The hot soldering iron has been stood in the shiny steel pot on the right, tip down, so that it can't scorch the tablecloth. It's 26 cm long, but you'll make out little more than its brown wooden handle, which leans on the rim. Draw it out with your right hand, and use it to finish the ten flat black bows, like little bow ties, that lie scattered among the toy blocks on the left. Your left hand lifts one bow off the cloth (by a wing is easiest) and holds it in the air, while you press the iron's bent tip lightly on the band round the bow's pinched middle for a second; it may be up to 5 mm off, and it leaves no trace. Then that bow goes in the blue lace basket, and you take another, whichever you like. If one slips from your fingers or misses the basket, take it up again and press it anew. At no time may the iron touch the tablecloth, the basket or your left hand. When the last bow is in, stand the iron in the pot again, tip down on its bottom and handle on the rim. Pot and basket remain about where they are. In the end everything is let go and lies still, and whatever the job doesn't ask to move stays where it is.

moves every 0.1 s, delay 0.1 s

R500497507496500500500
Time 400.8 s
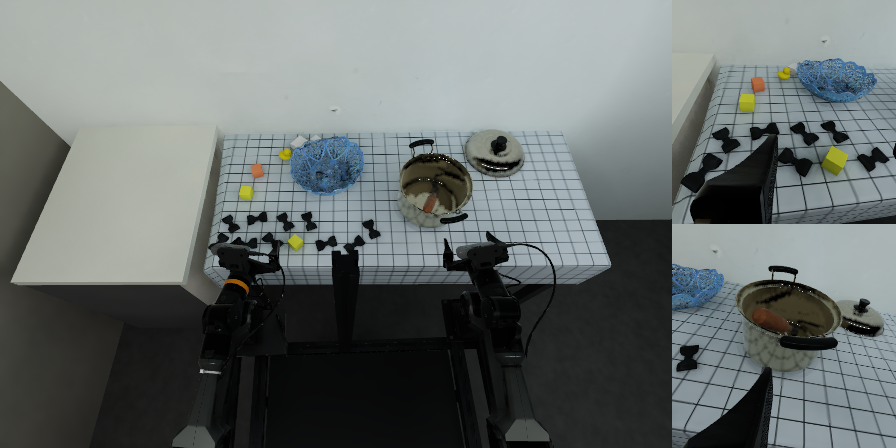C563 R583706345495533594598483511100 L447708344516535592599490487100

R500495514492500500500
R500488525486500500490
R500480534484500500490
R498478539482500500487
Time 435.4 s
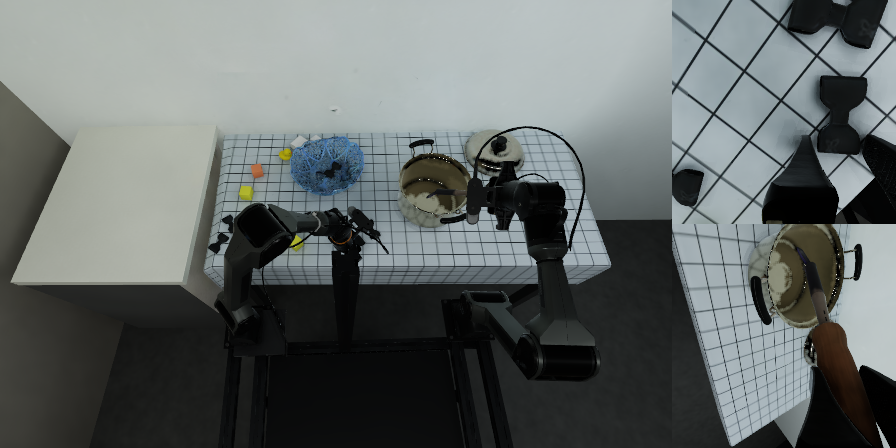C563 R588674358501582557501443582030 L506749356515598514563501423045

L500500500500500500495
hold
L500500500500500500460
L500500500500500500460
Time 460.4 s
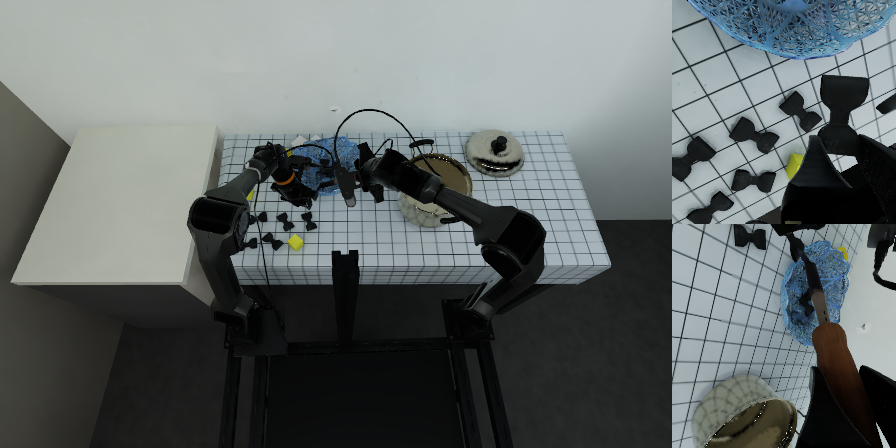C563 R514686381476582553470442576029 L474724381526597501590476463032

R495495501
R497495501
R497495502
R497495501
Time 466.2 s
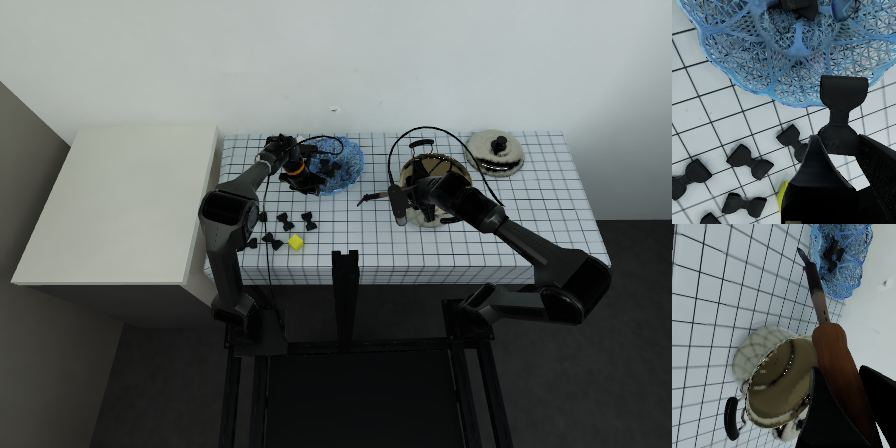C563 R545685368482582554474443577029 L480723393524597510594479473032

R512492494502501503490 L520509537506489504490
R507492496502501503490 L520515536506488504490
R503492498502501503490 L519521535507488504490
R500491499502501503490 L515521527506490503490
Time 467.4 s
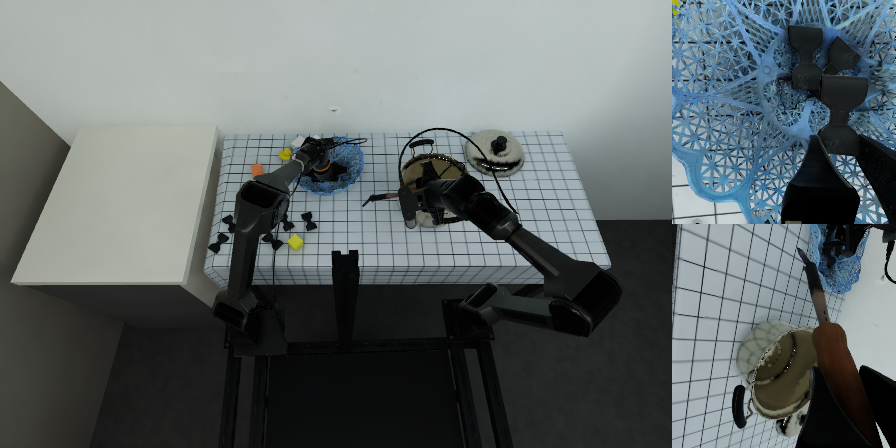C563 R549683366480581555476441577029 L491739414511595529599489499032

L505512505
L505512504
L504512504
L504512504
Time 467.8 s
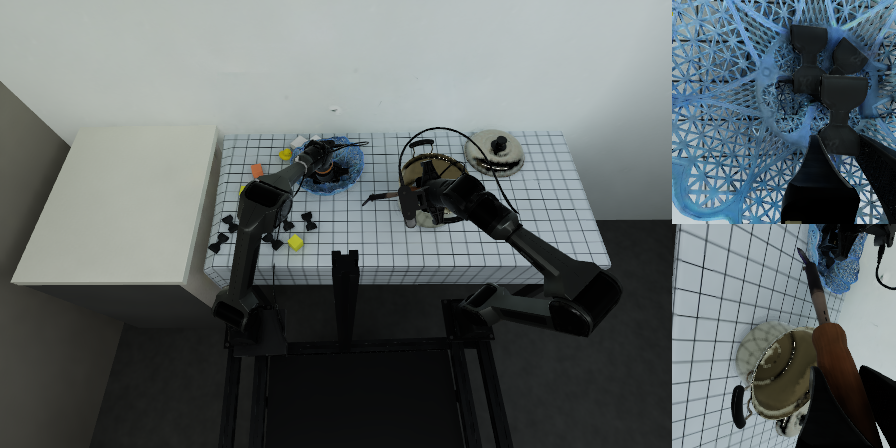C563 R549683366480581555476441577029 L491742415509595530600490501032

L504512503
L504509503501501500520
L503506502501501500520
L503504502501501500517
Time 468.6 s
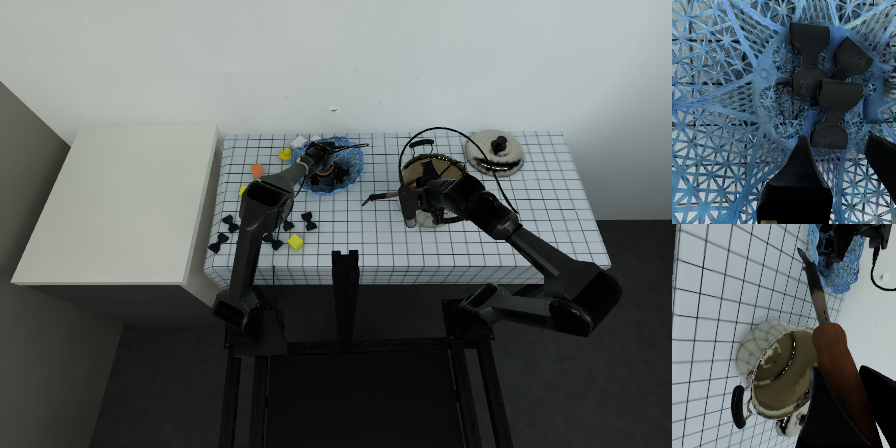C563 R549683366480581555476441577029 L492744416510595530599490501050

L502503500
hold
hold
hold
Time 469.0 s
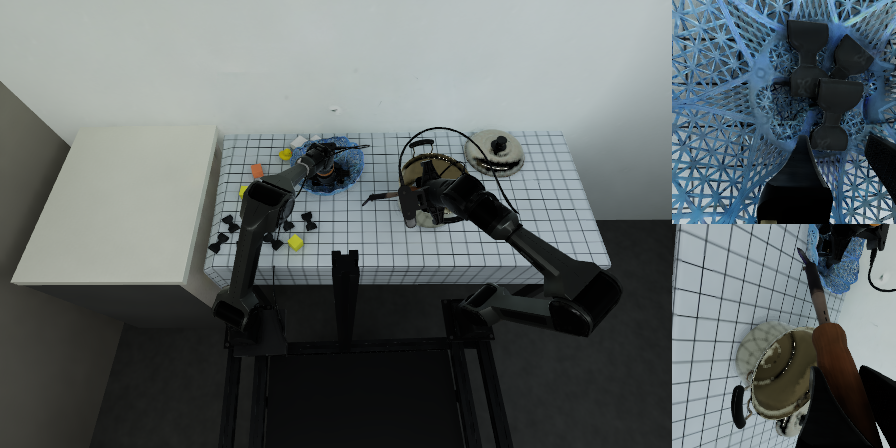C563 R549683366480581555476441577029 L492745416510595530599490500050

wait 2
L498491496500498501500
L496481491499496501500
L492465481497492502500
L488453473495489503500
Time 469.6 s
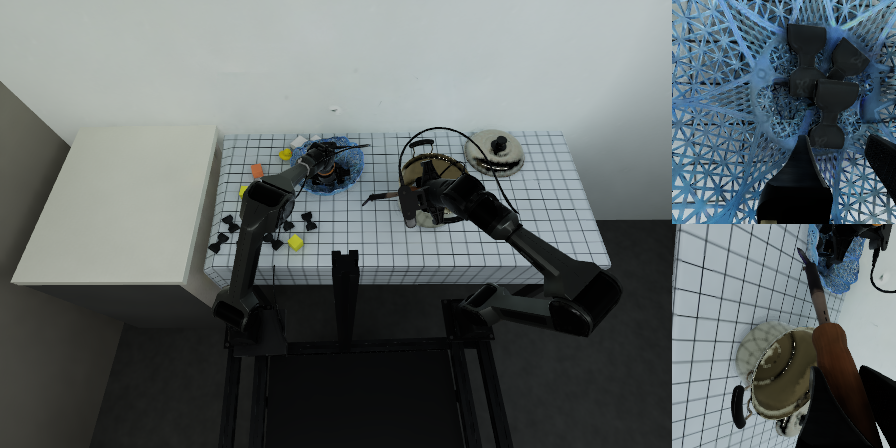C563 R549683366480581555476441577029 L492742415508595531600491502050

L485458465495488504500
L483467460495488504500
L483478460495490504500
L482491458494490503500
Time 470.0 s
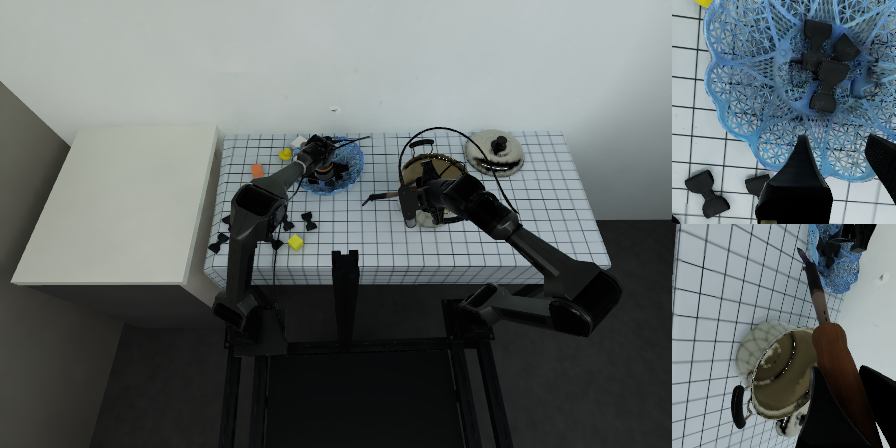C563 R549683366480581555476441577029 L489728405501596528599494515050

L481499457495491503500
L481505457495491503500
L482511459496491503500
L484514463497491502500
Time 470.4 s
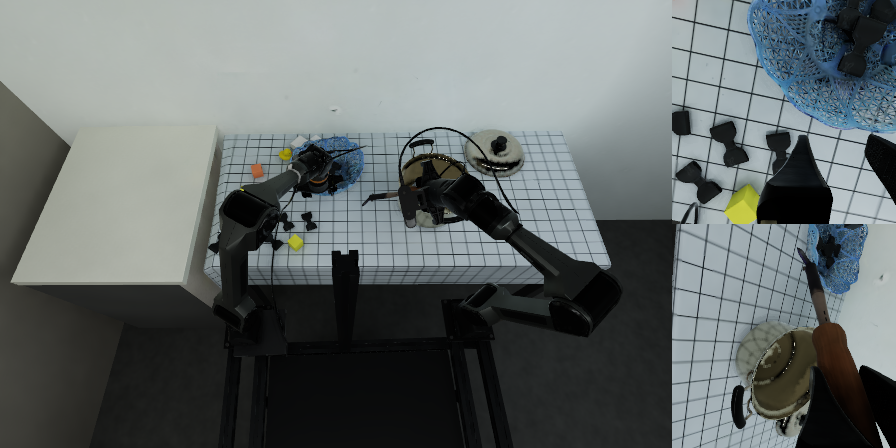C563 R549683366480581555476441577029 L484728393496597524597498523050

L486515467498491502500
L490510476498493501500
L492508481499495501500
L492508483499496501500
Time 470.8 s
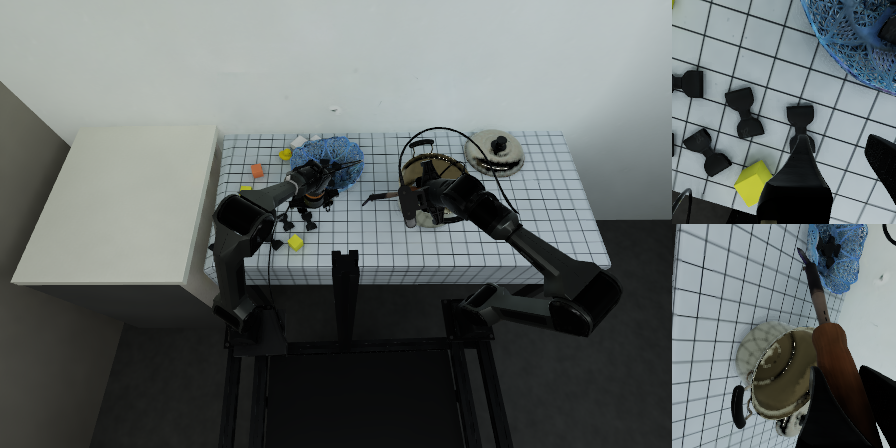C563 R549683366480581555476441577029 L480733383492598521595501531050

L492509484499496501500
L493508485499496501500
L494506487499496501500
L495504490
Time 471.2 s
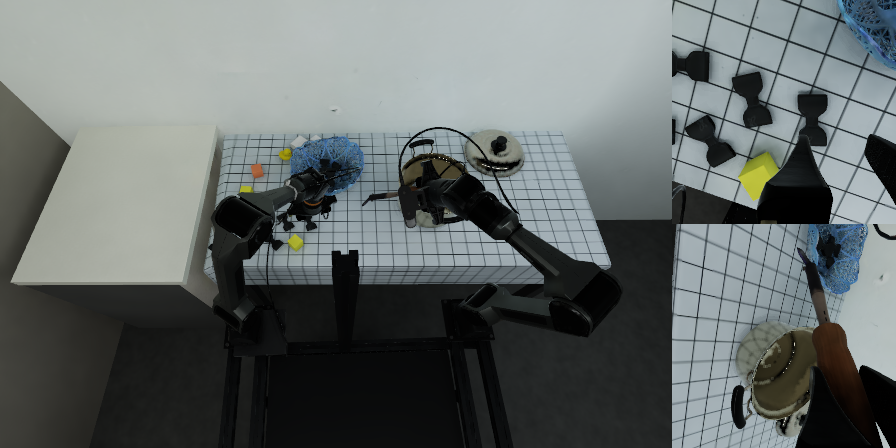C563 R549683366480581555476441577029 L478736379490598520594502535050

L495503491
L495504491499498500500
L495504490
L495504490499498501500
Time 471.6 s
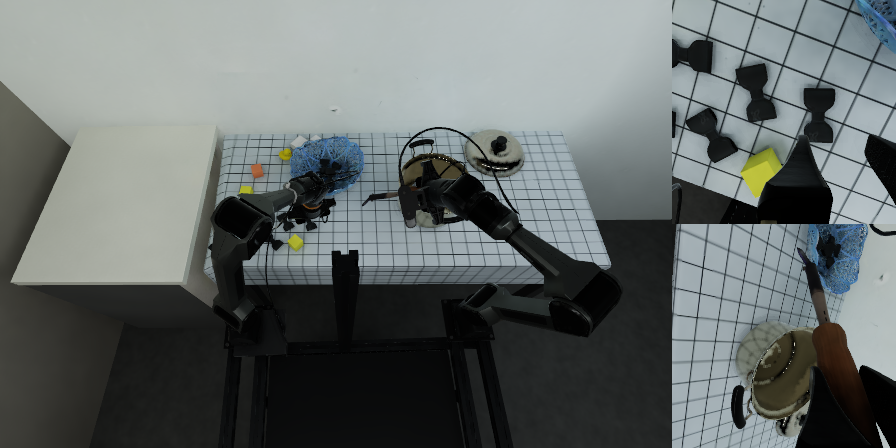C563 R549683366480581555476441577029 L478737377490598519593503536050

L495503492
L496501494
L497500495
L497500496
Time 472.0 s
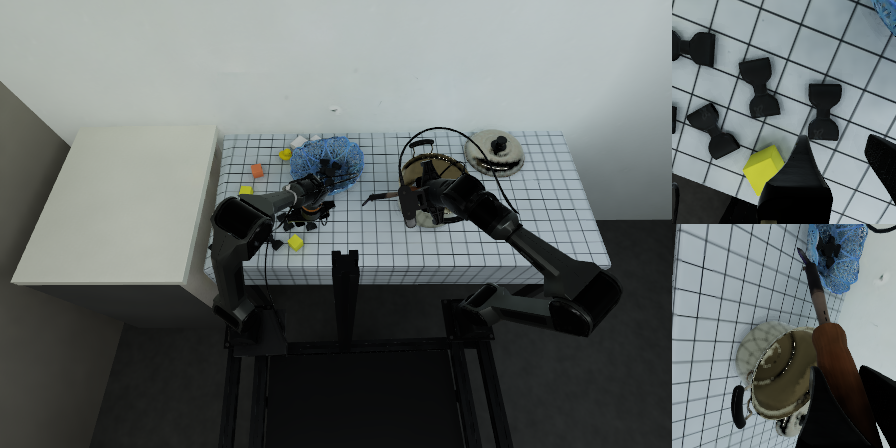C563 R549683366480581555476441577029 L477738376489598519593503537050

L497499496
L497499496
L497500496
L498500497
L498500498
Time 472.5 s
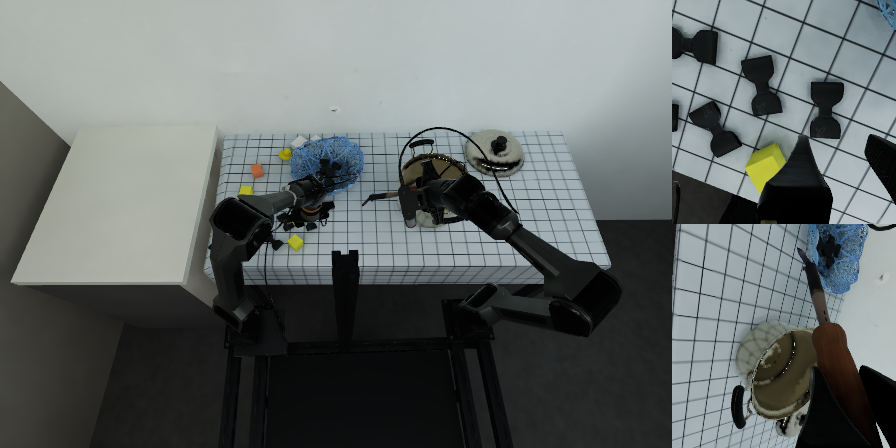C563 R549683366480581555476441577029 L477738375489598518593503538050

hold
hold
L500510500500499499500
L501518499500499498500
L501520500
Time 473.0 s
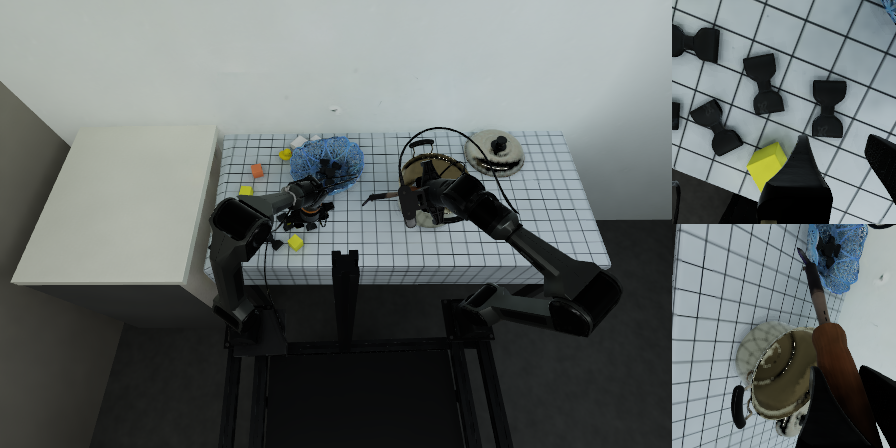C563 R549683366480581555476441577029 L477739375489598519592503538050

L501521500
L500519501
L499518501
L499516500
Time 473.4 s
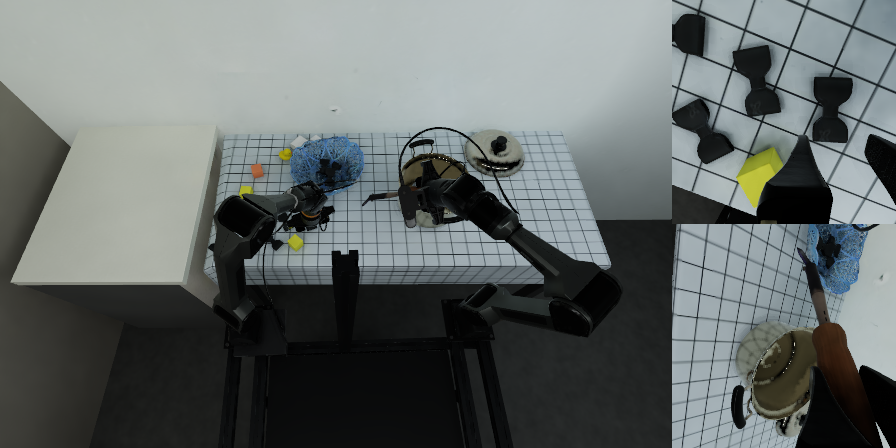C563 R549683366480581555476441577029 L477744375490598519592502538050

L499514500
L499513500
L499512500
L498511500
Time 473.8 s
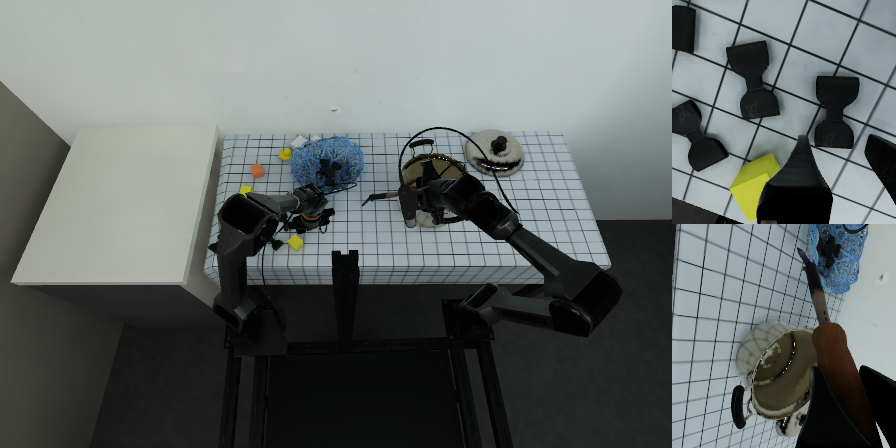C563 R549683366480581555476441577029 L477747375491598519592501538050

L498509500
L498508500
L498506500
L498506500
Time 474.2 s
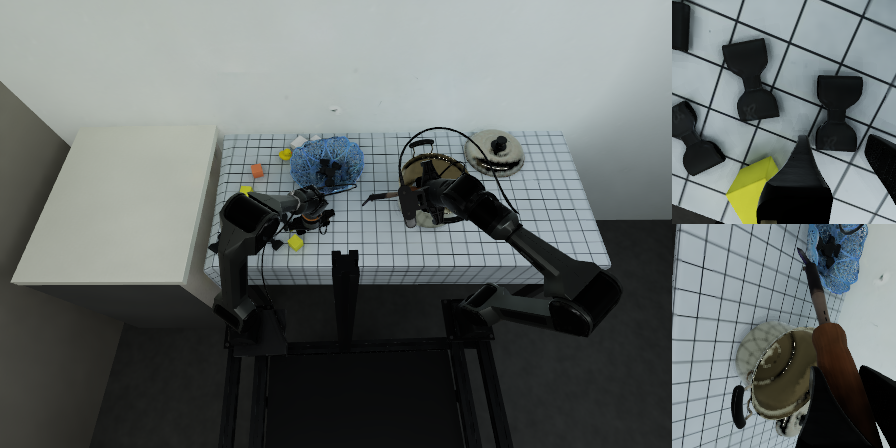C563 R549683366480581555476441577029 L477748375491598519592501538050

L498505499499499500495
L498505499499499500495
L498504500499499500494
L499503500
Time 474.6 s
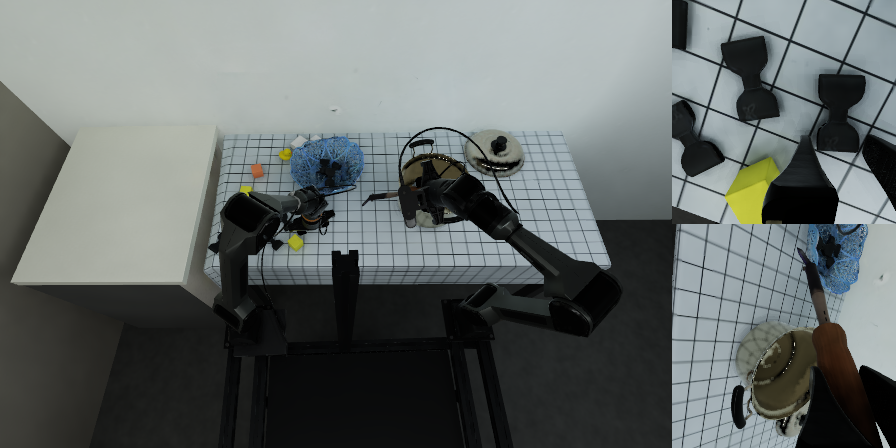C563 R549683366480581555476441577029 L477749374490598519592502538045

L500501500500500499495
hold
L500500501500500499460
L500500500500500500460
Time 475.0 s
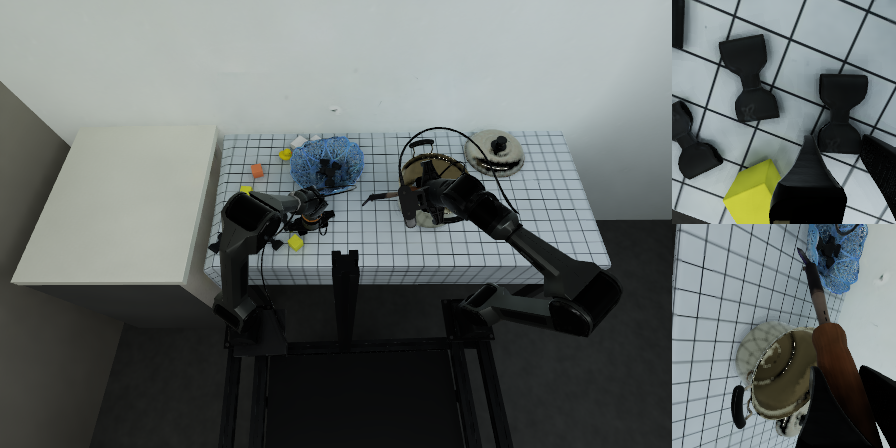C563 R549683366480581555476441577029 L477750374491598519592501538036

L500500500500500500469
L500500499500500500469
L501500499500500500469
hold
L500491499499501500490
L500482500499503499490
L500475501499510497490
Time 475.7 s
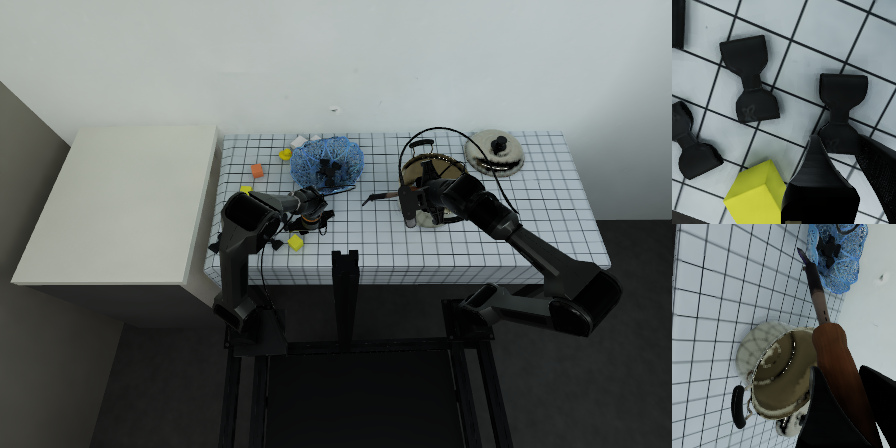C563 R549683366480581555476441577029 L477749374492598518593501537032

L500471502499516495490
L500471504499520494490
L500472504498522493490
L499472505498523493490
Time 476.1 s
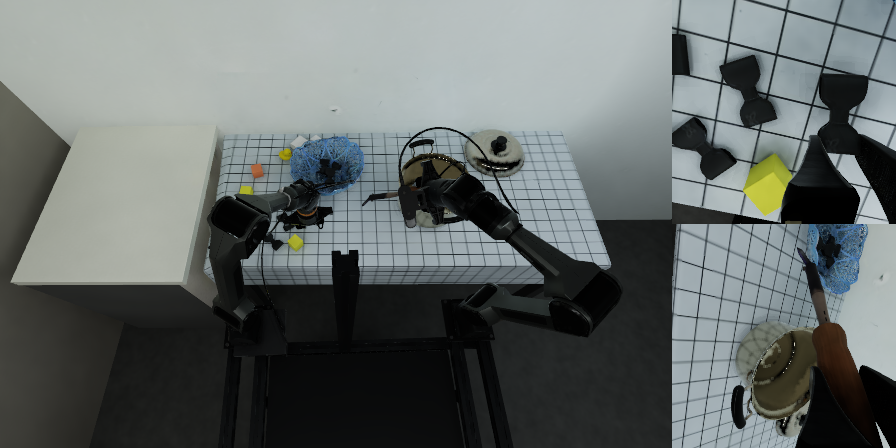C563 R549683366480581555476441577029 L477742375500599517598496522032

L500471506498523492490
R491499504500499500490 L499471508498523492490
R482497509501498500490 L499472509498524492490
R471496515501497500490 L498474510499522493490
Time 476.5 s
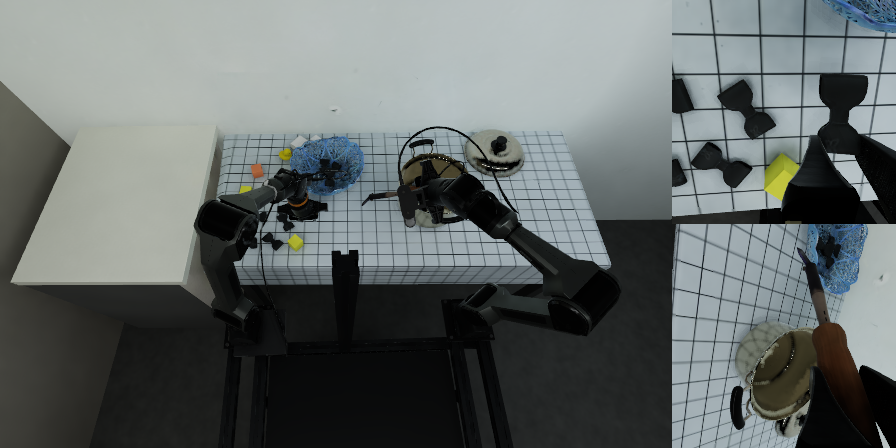C563 R547683367480581555475441577029 L476734376513599511599487495032

R464495518501497501490 L498475509499521493490
R466495517501497501490 L498479508499517494490
R465494518501497501490 L499481507499514495490
R464494518501497501490 L499484507499513496490
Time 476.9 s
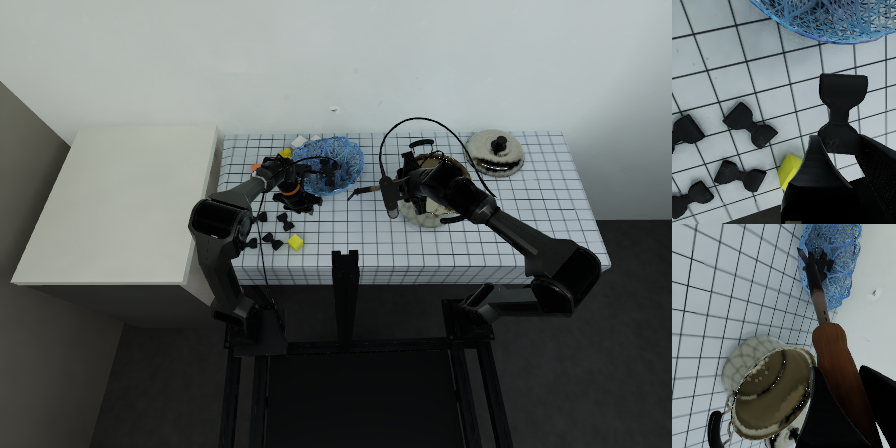C563 R536682373478581554473442576029 L474728379521598506595481476032

R465494518501497501490 L499486506499511496490
R466496516 L499490504499509497490
R468499513501498501490 L500492503499507497490
R473500510 L500493503499506498490
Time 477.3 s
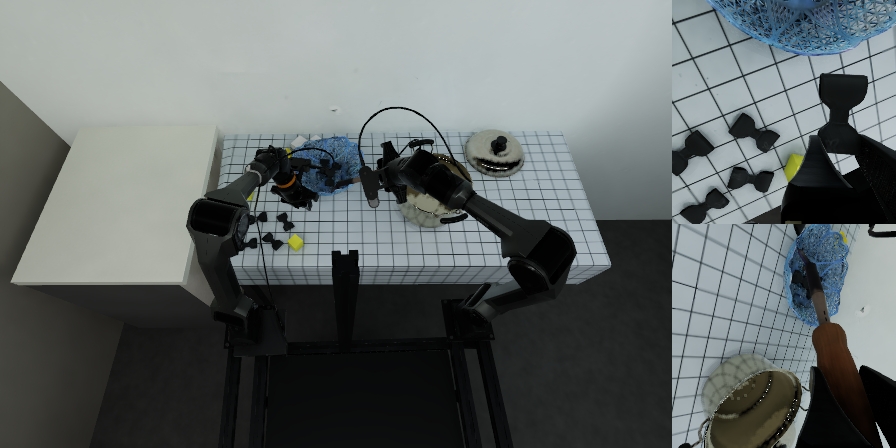C563 R524681379475581554471441575029 L474725381525597502591477466032

R478502506 L501495502499504498490
R481503504 L501496502
R484503503 L501497501
R487503502 L501497501
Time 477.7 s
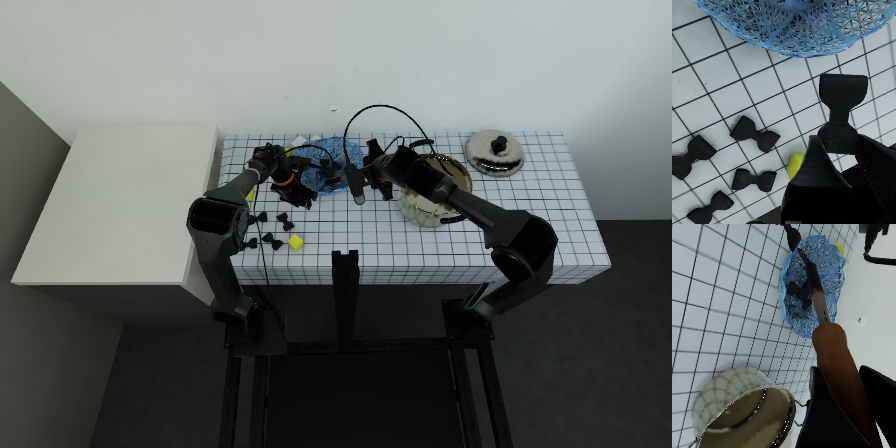C563 R518683381475581553470441575029 L473724381526597501590476464032

R489501501 L502497502
R490500501 L501498501
R491500501
R491501501
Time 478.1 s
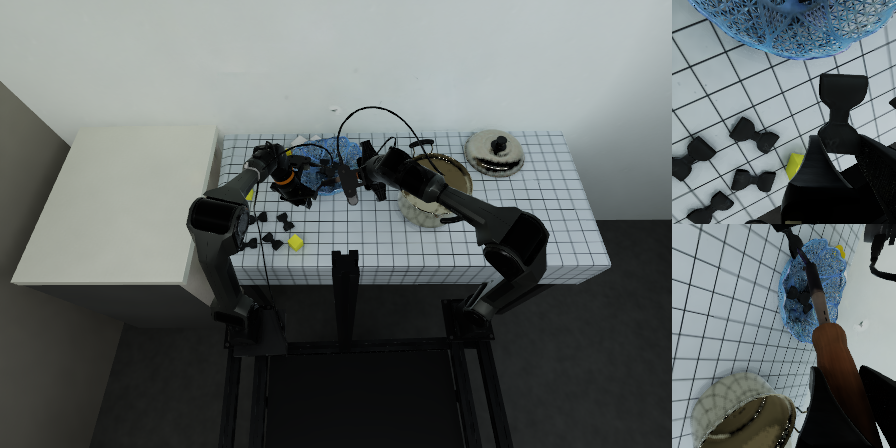C563 R515684382476581553470442576029 L474723381527596501590475463032

R491501500
R493499500
R496497500
R497496500
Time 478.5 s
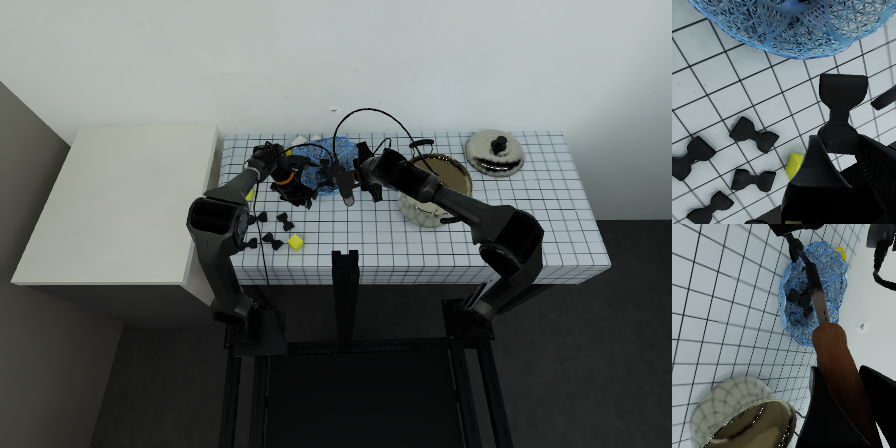C563 R514686382476581553470442576029 L474723381527596501590475463032

R498496499
R498496499
R498496499
R499497500
R499497500
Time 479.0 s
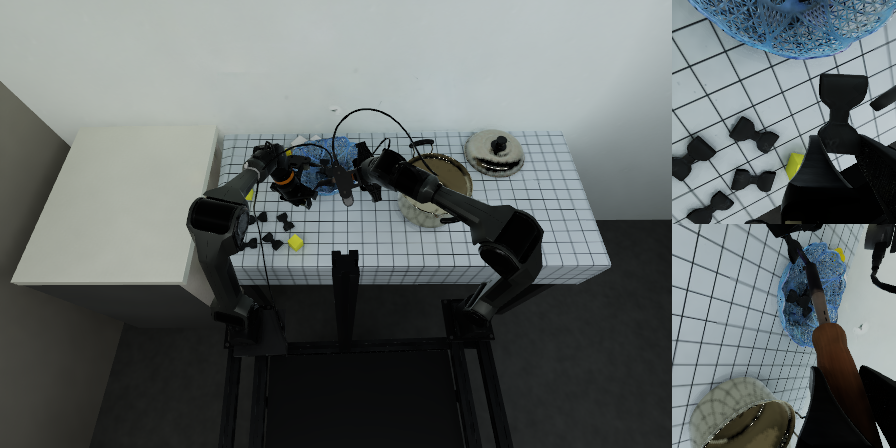C563 R513686382476581554470441575029 L474723381527596501590475463032

R500498500
hold
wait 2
R496503497
R493507496
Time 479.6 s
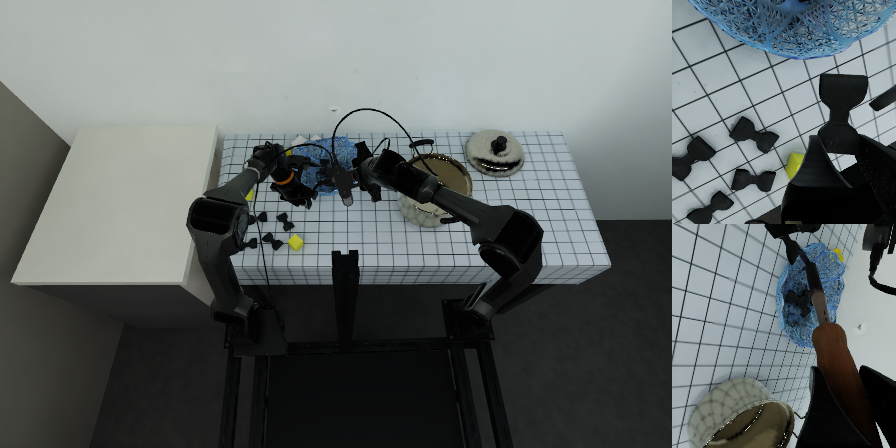C563 R513685382475580554470441575029 L474723381527596501590475463032

R492509495
R495512496
R498515497
R500516498
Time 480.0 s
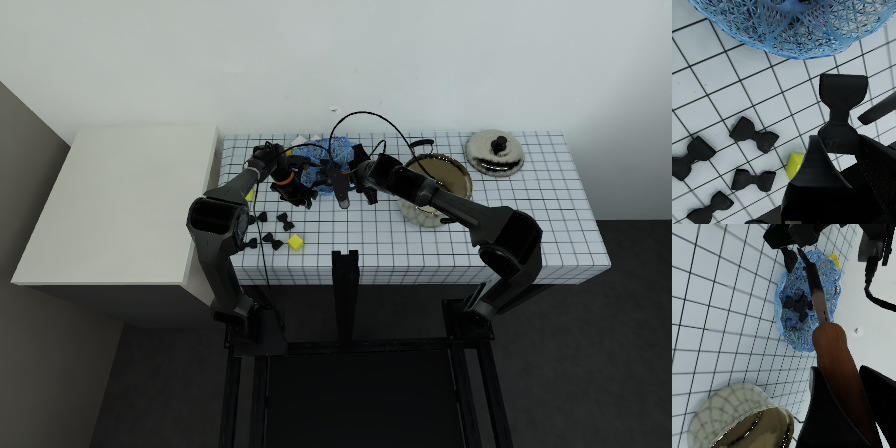C563 R510686381474579555472439574029 L474723381527596501590475463032

R501517498
R501517498
R501516498
R501513499
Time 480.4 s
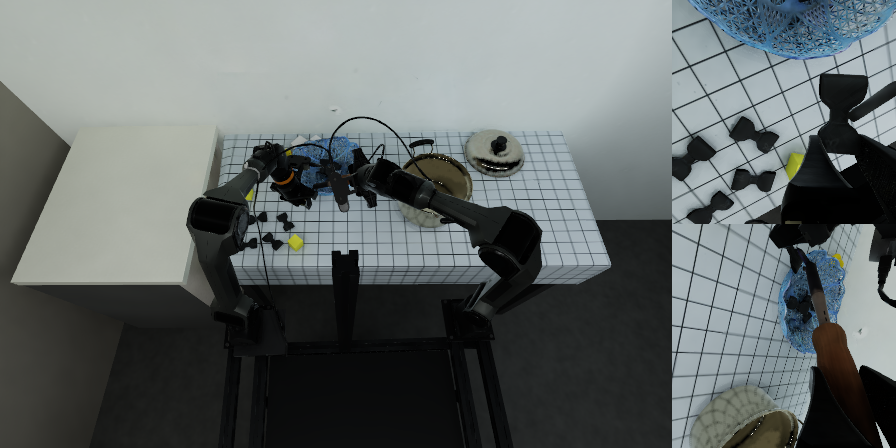C563 R510689380474579555472439574029 L474723381527596501590475463032

R501510499
R501508499
R502508499
R502508500
R502508500
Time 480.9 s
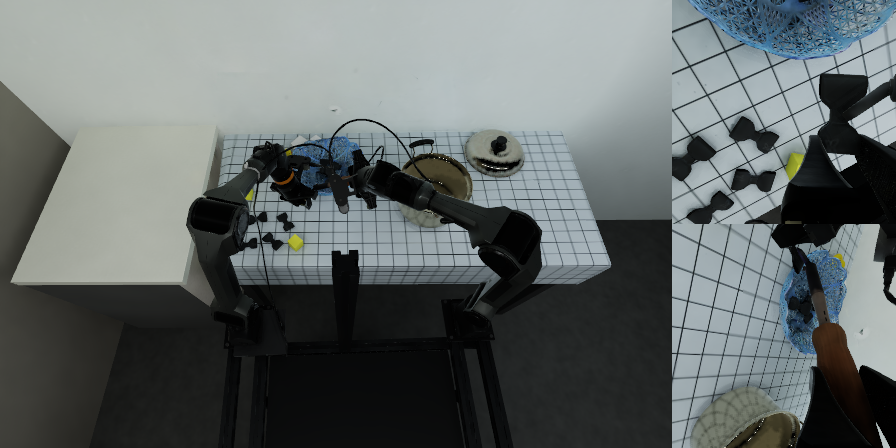C563 R510690380474579555472439574029 L474723381527596501590475463032

R501506500
R501504500
R501502500
R501502500
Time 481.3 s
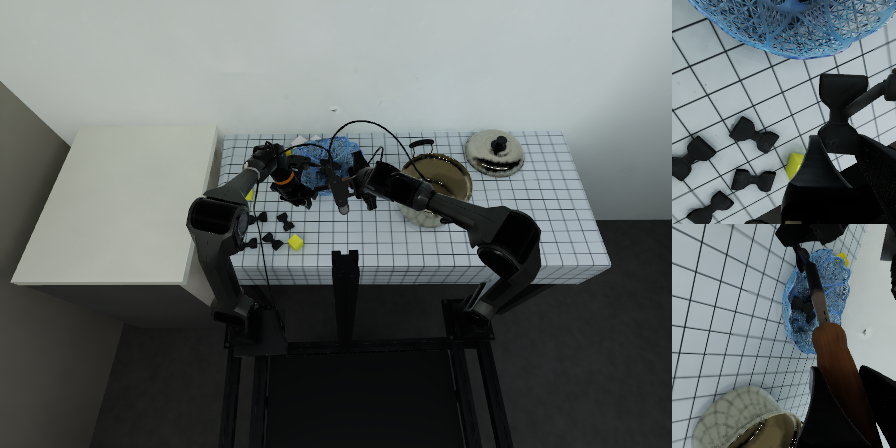C563 R510691380475580555471440574029 L474724381527596500590475463032

R501502500
R501502500
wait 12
R503492501
R506483502
R518478496
R531474492
R531476491
R532480484501504501490
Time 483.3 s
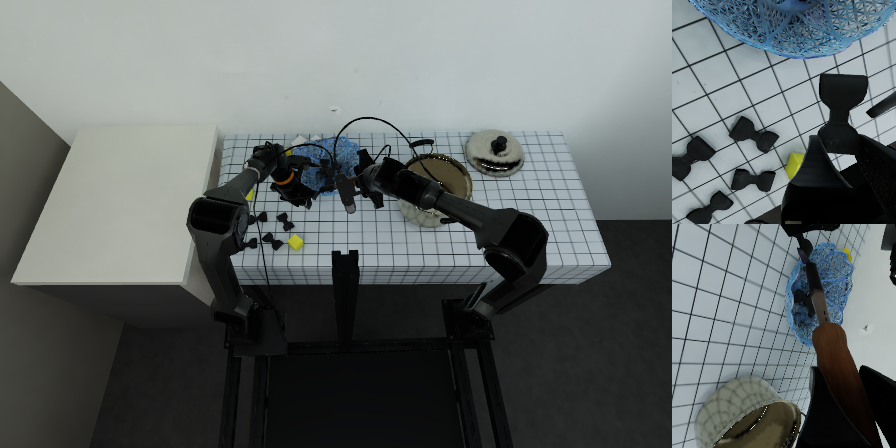C563 R516688379476581553468442575029 L474724381527596500590475463032

R531486478501505502490
R529489476501506502490
R529489476501506502490 L503501512502496501490
R528489476502505502490 L506502524503493501490
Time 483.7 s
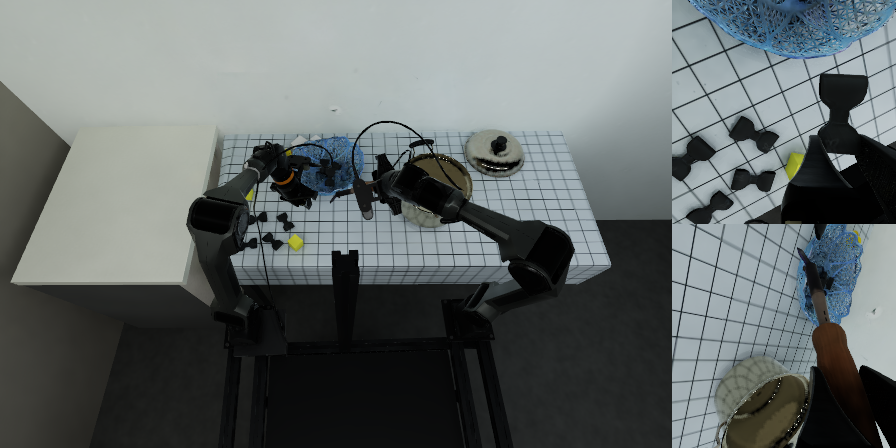C563 R527686371480582554471443577029 L474723381527596501590475464032

R522489481502505503490 L508503536504489502490
R516489487502504503490 L510504542505488503490
R510489491502503503490 L511505543505488503490
R506490495502502503490 L511505544506487503490
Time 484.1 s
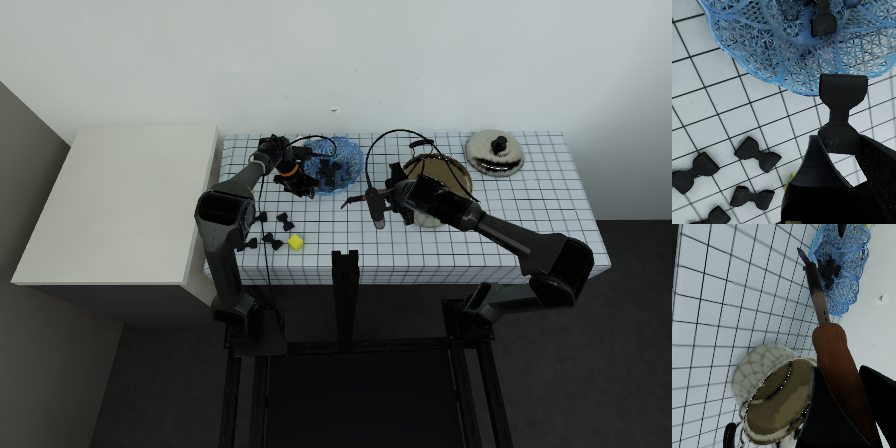C563 R533685366482582555473443577029 L476724393524597508594478474032

R503490497502502503490 L511506545506487502490
R501490499502501503490 L511506546506486502490
R501490499502501503490 L511509546506486502490
R501490500501501503490 L511511545506486503490
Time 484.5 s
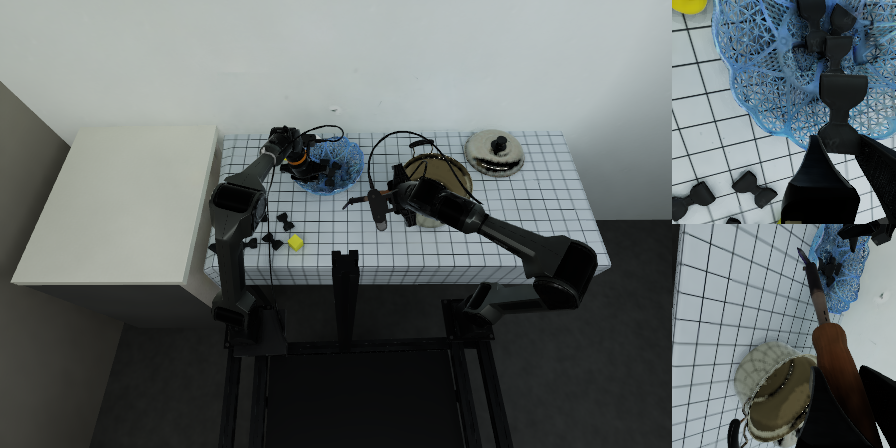C563 R534685366482582555474442577029 L480726408520596517597482487032

R501490500501501503490 L510512539506487503490
R500492500 L509517535506488503490
R499493500 L508521531505489502490
R499496500 L508521529505490502490
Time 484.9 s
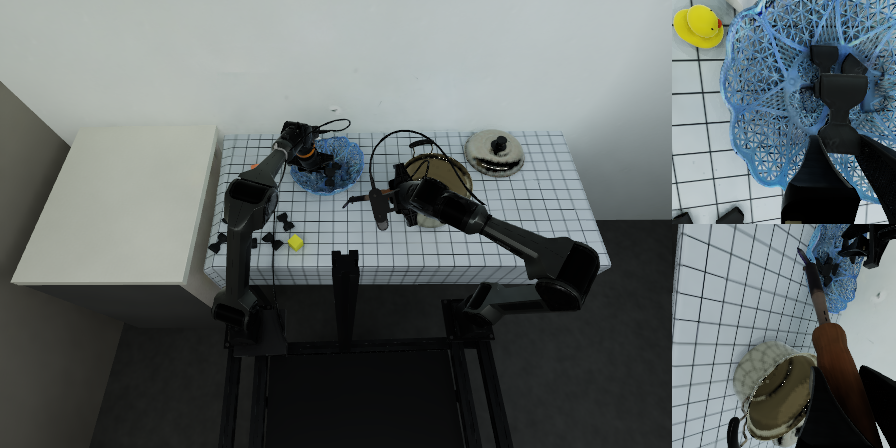C563 R534684365481581556475441577029 L482731418515596523599485498032

R499498500 L506515520504493501490
L505512516504494501490
L505511514504495501490
L505511514504496501490
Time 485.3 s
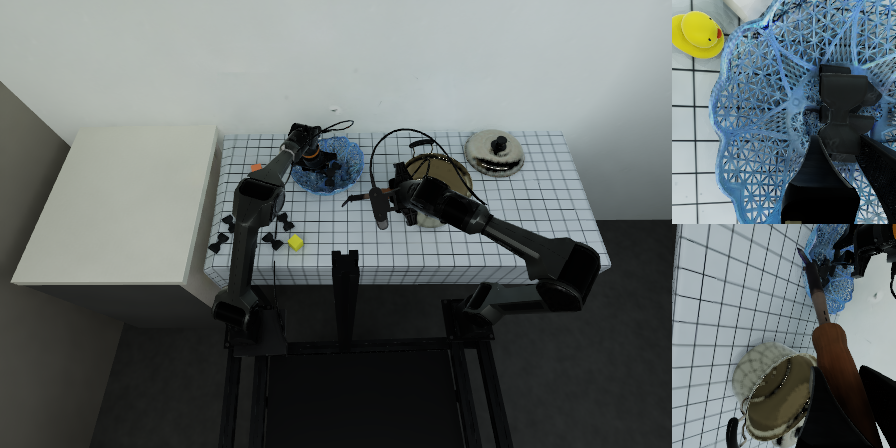C563 R534683365481581556475441577029 L483737424512596526599486506032

L505510512503497501490
L504508510503497501490
L504507508503498501490
L504507507
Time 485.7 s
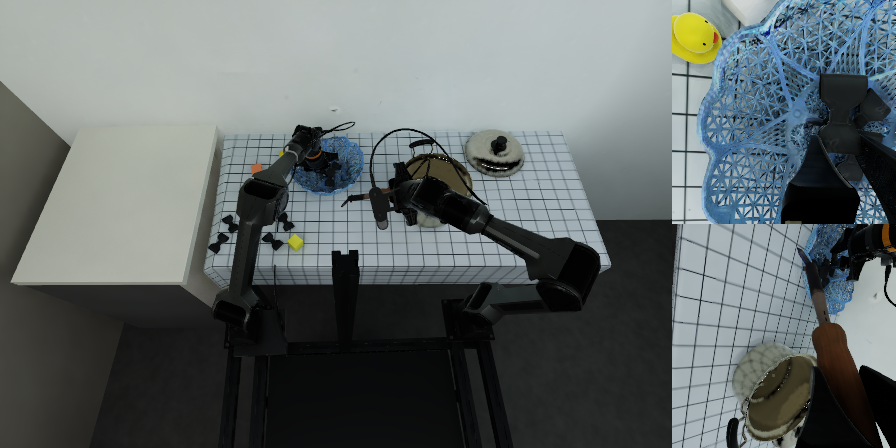C563 R534683365481581556476441577029 L483741427509595528599487510032

L504507507
L504508507
L503505506
L503502505502500500520
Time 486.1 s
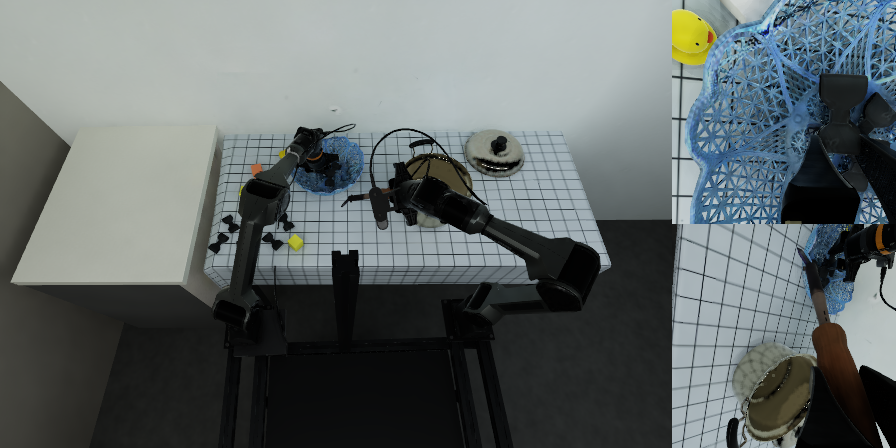C563 R534683365481581556476441577029 L484743427509595528599488510032

L503500504502500500520
L503500504502500500517
L502501503
L503501503
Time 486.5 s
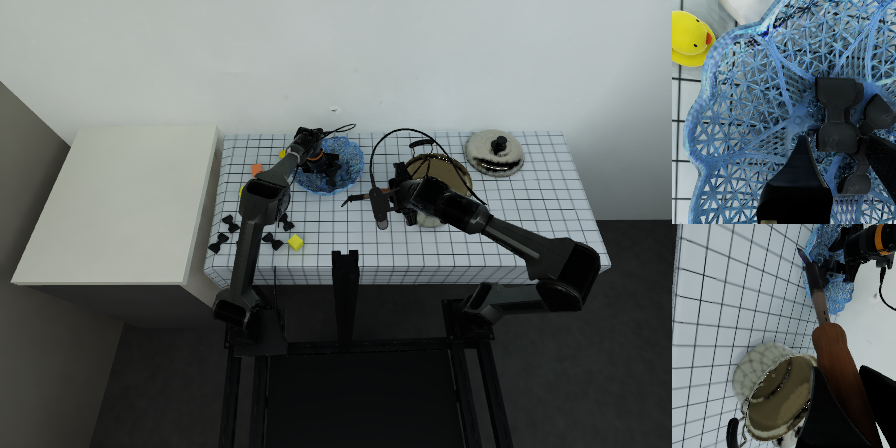C563 R534683365481581556476441577029 L484743428509595529599487510050

L502501502
L502501501
hold
hold
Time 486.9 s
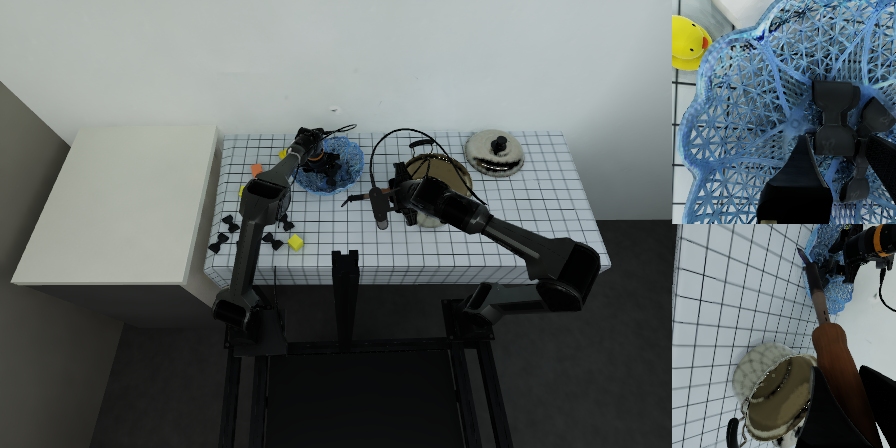C563 R534683365481581556476441577029 L485743429509595530599487510050

hold
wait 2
L497490495499498500500
L494480489498496501500
L488466477497492502500
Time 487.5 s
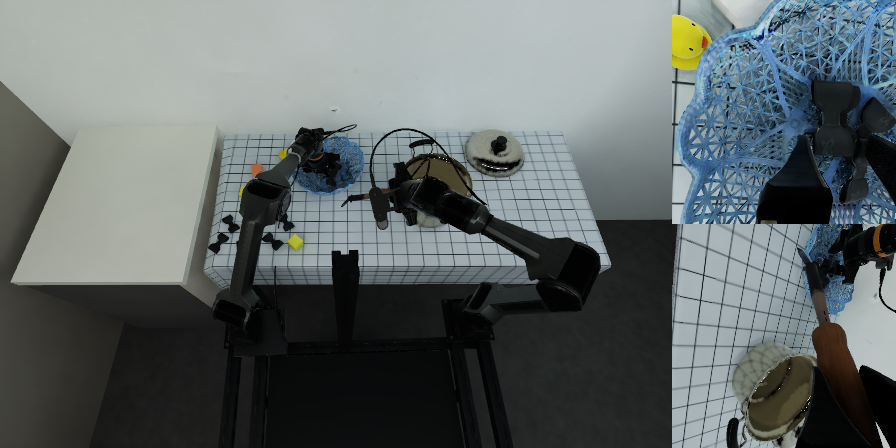C563 R534683365481581556476441577029 L484743428509595530599487511050

L484454468496489503500
L481460462496488503500
L480470459496489503500
L480481459496490503500
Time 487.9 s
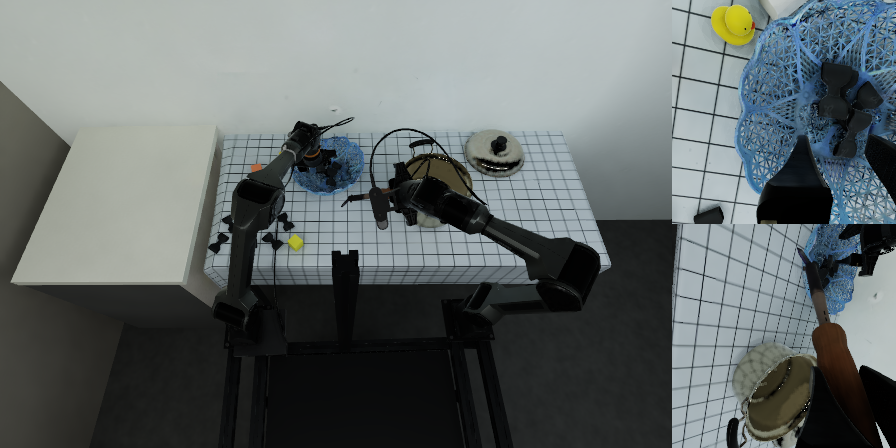C563 R534683365481581556476441577029 L479729418503596528597491523050

L479490457496490503500
L479494457496491502500
L479497458497491502500
L480498460498491502500
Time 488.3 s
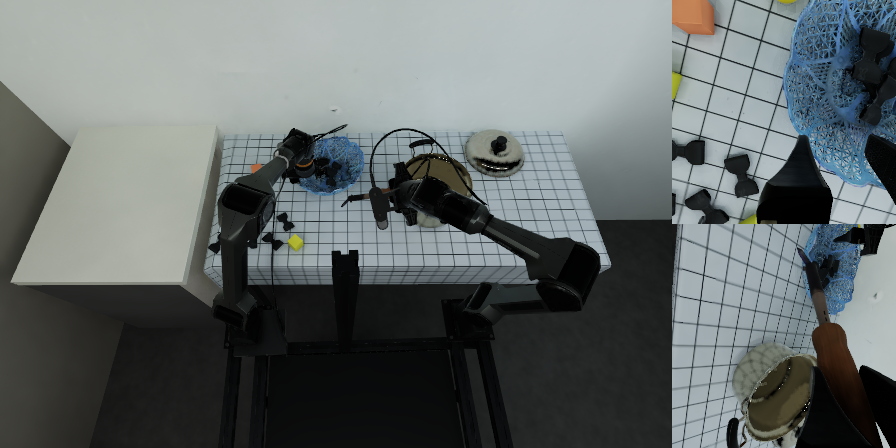C563 R534683365481581556476441577029 L474727406497597524594495533050

L480499460498491502500
L480500460498491502500
L481505461498491502500
L482509462498491502500
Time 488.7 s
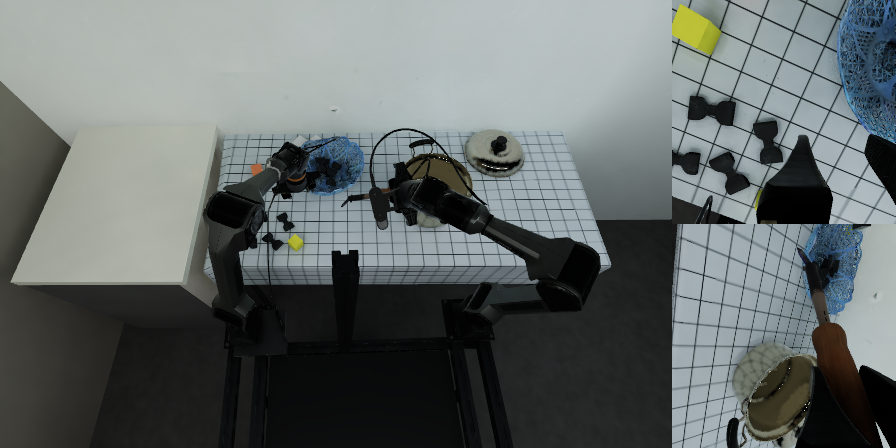C563 R534683365481581556476441577029 L466728391492598520590499543050

L483511465499492502500
L487508476499494501500
L490509481499495501500
L492510485499495501500
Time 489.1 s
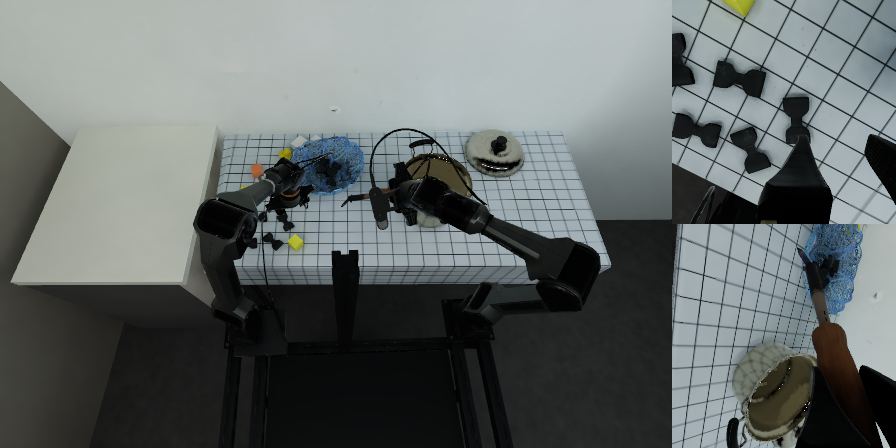C563 R534683365481581556476441577029 L462731382488598518587501549050

L492510485499495501500
L493509486499496501500
L494507488
L496504491
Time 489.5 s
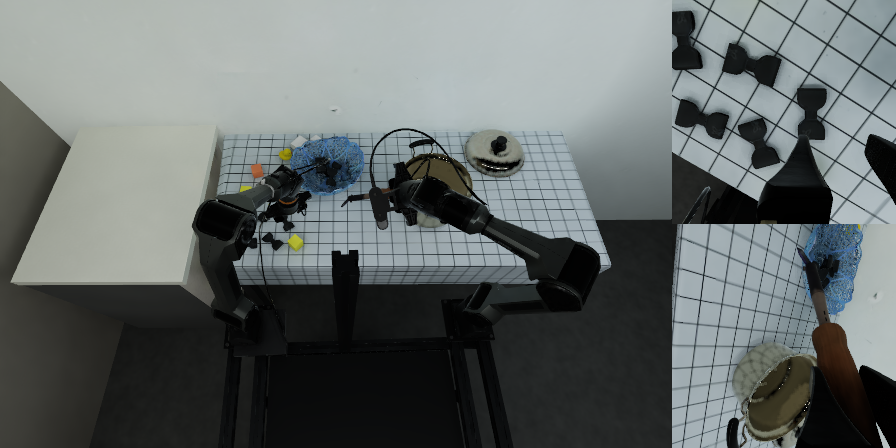C563 R534683365481581556476441577029 L460735378487598516584503553050

L496504493500498500500
L496504493
L496505493
L496506492499498501500
